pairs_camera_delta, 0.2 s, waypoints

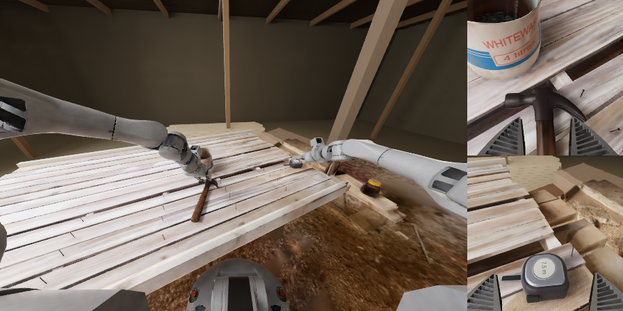R 463 21 888, 2 13 99, 100 1 -2, 106. L -161 128 729, 12 49 87, 99 2 -15, 55. Base. Camera 663, 0 -88 -48

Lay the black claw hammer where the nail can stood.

R: position x=-1 y=-1 z=+0 rotation rx=-0.1 ry=+0.0 rz=+0.1 grip=+2 | L: position x=+0 y=-23 z=-12 rotation rx=+0.8 ry=+0.1 rz=+0.0 grip=+1 | base forward=+0 left=+0 turn_left=+0.0
